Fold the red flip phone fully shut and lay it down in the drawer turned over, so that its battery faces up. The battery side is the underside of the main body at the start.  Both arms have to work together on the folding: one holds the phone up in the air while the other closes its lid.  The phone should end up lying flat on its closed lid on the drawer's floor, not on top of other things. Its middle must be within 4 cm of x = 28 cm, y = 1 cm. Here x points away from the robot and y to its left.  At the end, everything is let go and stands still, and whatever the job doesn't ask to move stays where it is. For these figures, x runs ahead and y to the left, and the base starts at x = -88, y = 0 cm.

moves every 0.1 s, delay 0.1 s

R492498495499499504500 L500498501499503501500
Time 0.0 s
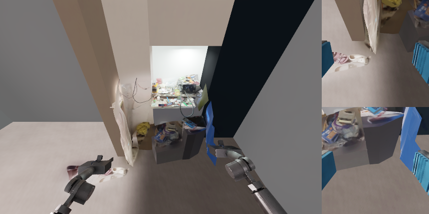C535 R594670369501566575600501498074e599632248 L405687353498568573600500503074e402635233 E500536

R482496489498499508500 L499495502498505501500
R468492478496498514500 L497490503495510503500
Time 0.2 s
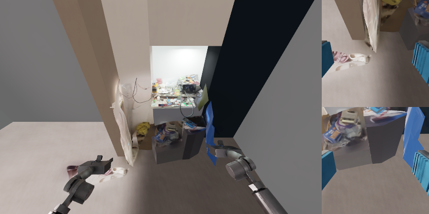C535 R591669367497566575600506499074e599632247 L404686354500569572600501499074e398634235 E500536

R455489470494497519500e516499489 L497487504493514504500
R449487466493496522500e520498489 L496485506493516504500
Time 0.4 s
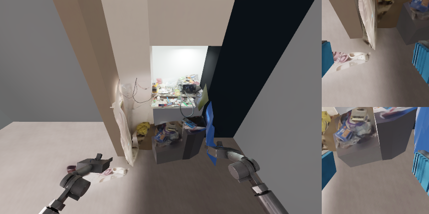C535 R581666361485568572598522500074e602632245 L404684354506574568599503488074e389632239 E500536

R446486464493495523500 L495485506493517504500
R447486464493496524500 L495484506492517504500
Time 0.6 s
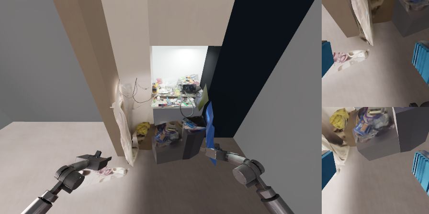C535 R567662351467568566591542503074e603632241 L403680355513579560596505472074e377626247 E500536

R446486463493496524500 L496483506492517504500
R445485463493496524500e498502482 L495483507492517504500
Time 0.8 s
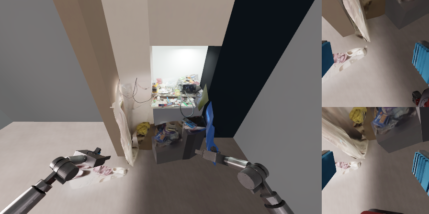C535 R558660345456565562584554503074e603633238 L403676356518582555592506462074e371621253 E500536

R445484463493496524500e498502481 L495483507492517504500
R447485464493496524500 L496482507493517504500
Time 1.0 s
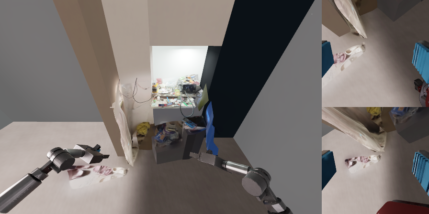C535 R546657337443559558573568502074e601633234 L402673357522586547586506449074e366614260 E500536

R447485464492496524500 L496482507493516504500
R446484464492496524500 L496483507493516504500
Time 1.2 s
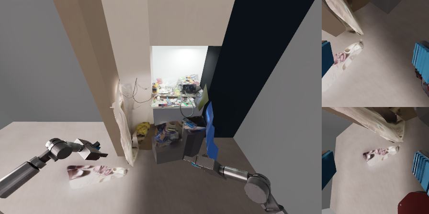C535 R534654329431551552559580500074e599634229 L401670358524589538578505438074e363608268 E500536

R446483464493496524500 L496482508493517504500
R449485465493496523500 L497483508493516504500
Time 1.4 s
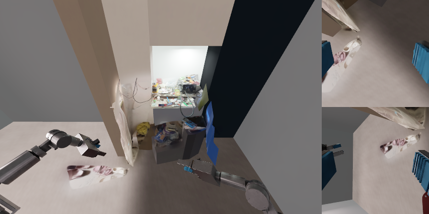C535 R520649320419537546540592496074e594634223 L399666359525593527567504426074e363600277 E500536

R452486467493497522500 L498483507493515503500
R466489477495498516500e498498487 L499488505495511502500
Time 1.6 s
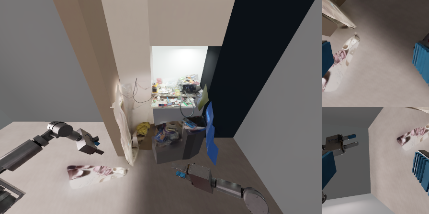C535 R512647315415528544528596494074e592634220 L398664360526594521560501420074e365596281 E500536

R477492484497498511500e507499494 L500491506497506501500
R490496493499499505500 L501496503499503501500
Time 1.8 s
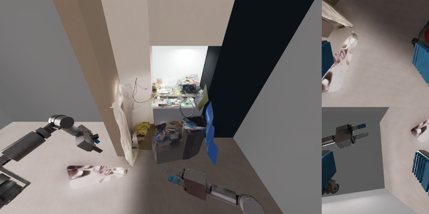C535 R507645312412521542520598492074e592633218 L398662361525595517556500417074e366594285 E500536

R498498499
hold
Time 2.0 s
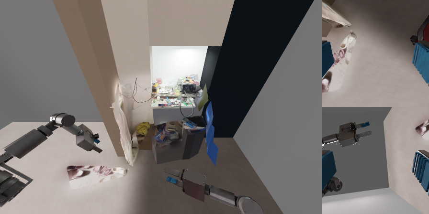C535 R506645311411521542519598492074e593633218 L398661361525595517555500417074e367593286 E500536

L501501502
L500501502
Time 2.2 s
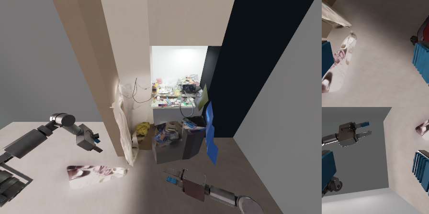C535 R506645311411521541519598492074e593633218 L398661361525595517555500417074e367593286 E500536

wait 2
B505500496
B510499493
B515499491
B518498491
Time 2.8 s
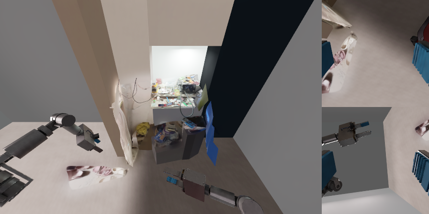C535 R506645311411521541519598492074e593633218 L398661361525595517555500417074e367593286 E500536

B518498490
B518497490
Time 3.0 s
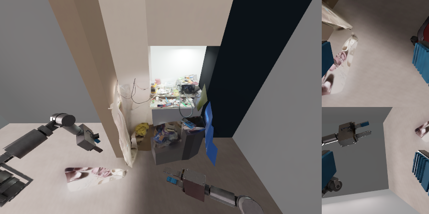C535 R506645311411521541519598492074e593633218 L398661361525595517555500417074e367593286 E500536

B518497490
B518497490
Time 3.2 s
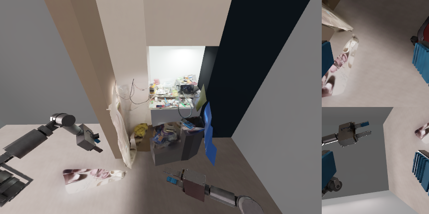C535 R506645311411521541519598492074e593633218 L398661361525595517555500417074e367593286 E500536

B518498490
B518498490
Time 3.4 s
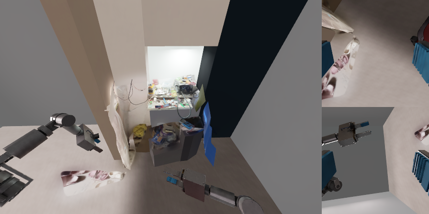C535 R506645311411521541519598492074e593633218 L398661361525595517555500417074e367593286 E500536

B518498490
B518498490
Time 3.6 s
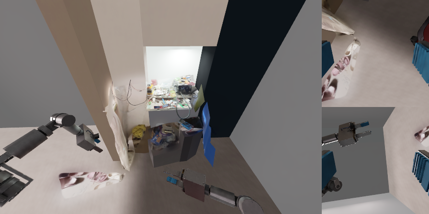C535 R506645311411521541519598492074e593633218 L398661361525595517555500417074e367593286 E500536

B519497491
B519497490
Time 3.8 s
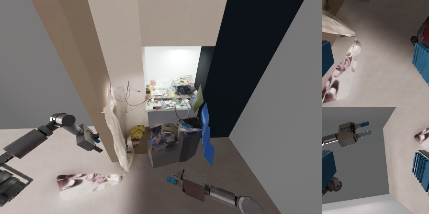C535 R506645311411521541519598492074e593633218 L398661361525595517555500417074e367593286 E500536

B519497490
B518498490
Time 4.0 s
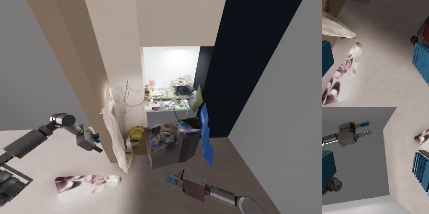C535 R506645311411521541519598492074e593633218 L398661361525595517555500417074e367593286 E500536

B518498490
B518498490
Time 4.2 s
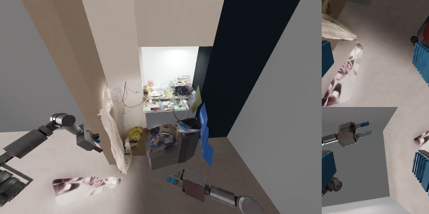C535 R506645311411521541519598492074e593633218 L398661361525595517555500417074e367593286 E500536

B518497490
B518497490
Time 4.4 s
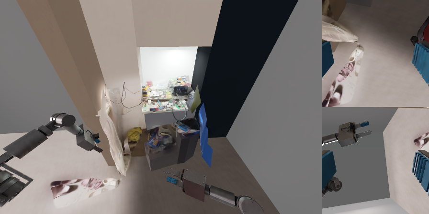C535 R506645311411521541519598492074e593633218 L398661361525595517555500417074e367593286 E500536

B518497490
B518498490
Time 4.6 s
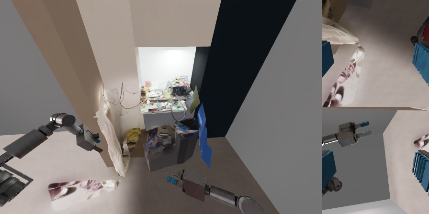C535 R506645311411521541519598492074e593633218 L398661361525595517555500417074e367593286 E500536

B518498490
B518498490
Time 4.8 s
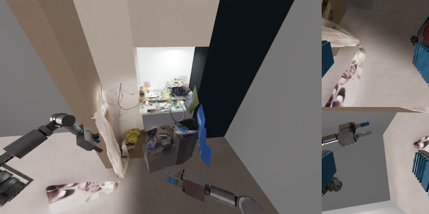C535 R506645311411521541519598492074e593633218 L398661361525595517555500417074e367593286 E500536

B518498490
B519497490
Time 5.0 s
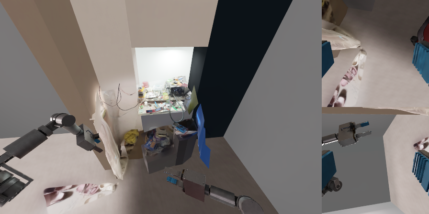C535 R506645311411521541519598492074e593633218 L398661361525595517555500417074e367593286 E500536

B519497490
B519497490
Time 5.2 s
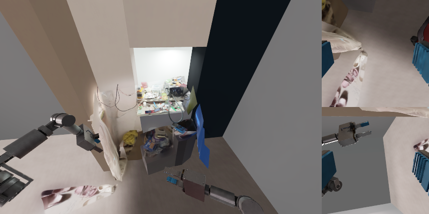C535 R506645311411521541519598492074e593633218 L398661361525595517555500417074e367593286 E500536

B518498490
B518498490
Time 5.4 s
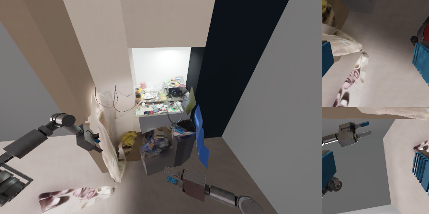C535 R506645311411521541519598492074e593633218 L398661361525595517555500417074e367593286 E500536

B518498491
B518498490
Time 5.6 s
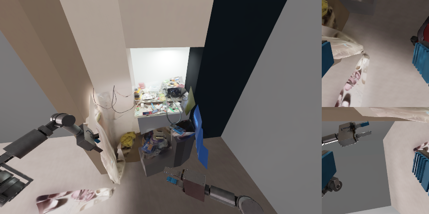C535 R506645311411521541519598492074e593633218 L398661361525595517555500417074e367593286 E500536

B518497490
B518497490
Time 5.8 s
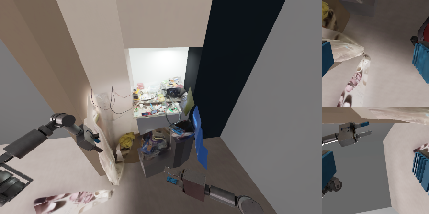C535 R506645311411521541519598492074e593633218 L398661361525595517555500417074e367593286 E500536

B518497490
B518498490
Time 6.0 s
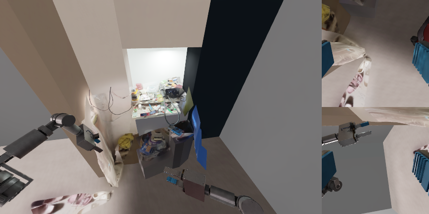C535 R506645311411521541519598492074e593633218 L398661361525595517555500417074e367593286 E500536

B519498490
B518498490
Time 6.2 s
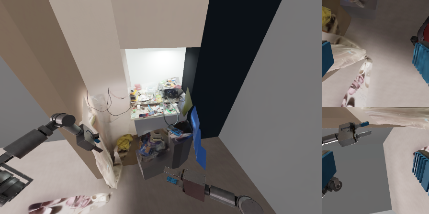C535 R506645311411521541519598492074e593633218 L398661361525595517555500417074e367593286 E500536

B519498490
B518498490
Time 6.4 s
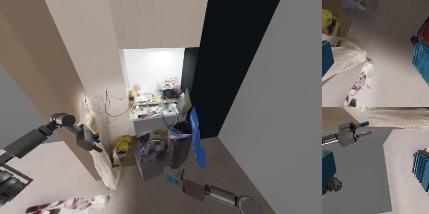C535 R506645311411521541519598492074e593633218 L398661361525595517555500417074e367593286 E500536

B518498490
B518497490
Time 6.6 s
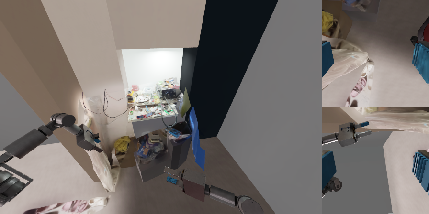C535 R506645311411521541519598492074e593633218 L398661361525595517555500417074e367593286 E500536

B518497490
B519497490
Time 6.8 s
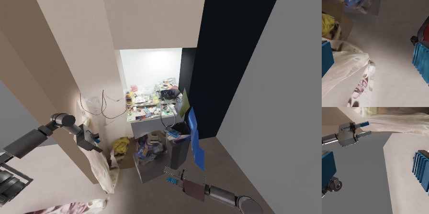C535 R506645311411521541519598492074e593633218 L398661361525595517555500417074e367593286 E500536

B519498490
B519498490
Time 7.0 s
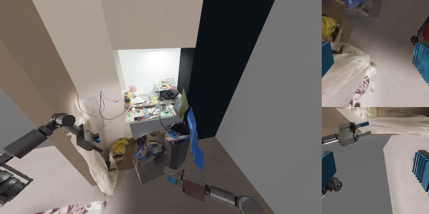C535 R506645311411521541519598492074e593633218 L398661361525595517555500417074e367593286 E500536

B518498490
B518498490
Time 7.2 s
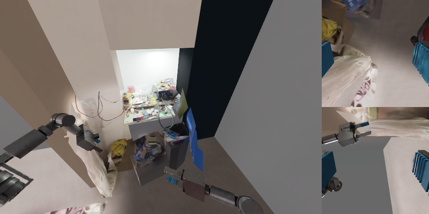C535 R506645311411521541519598492074e593633218 L398661361525595517555500417074e367593286 E500536

B518498490
B518498490
